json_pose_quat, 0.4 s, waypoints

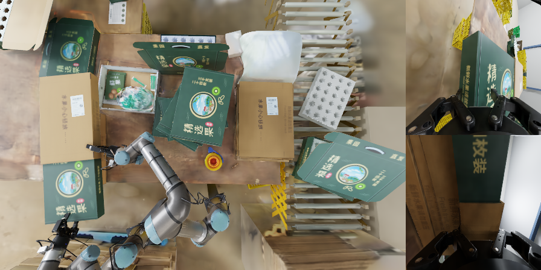R 695 281 266, 56 83 0, -1 1 100, 77. L 332 499 273, 70 -10 -71, 70 -11 70, 77. Camera 448 -354 1225, 8 -3 -100, -34 -94 0
{"right": {"position": [0.695, 0.281, 0.266], "rotation": [0.212, 0.204, 0.679, 0.673], "gripper": 0.077}, "left": {"position": [0.332, 0.499, 0.273], "rotation": [0.286, 0.701, 0.603, 0.251], "gripper": 0.077}}

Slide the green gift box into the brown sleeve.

{"right": {"position": [0.695, 0.282, 0.266], "gripper": 0.036}, "left": {"position": [0.351, 0.495, 0.277], "rotation": [0.295, 0.700, 0.598, 0.255], "gripper": 0.078}}
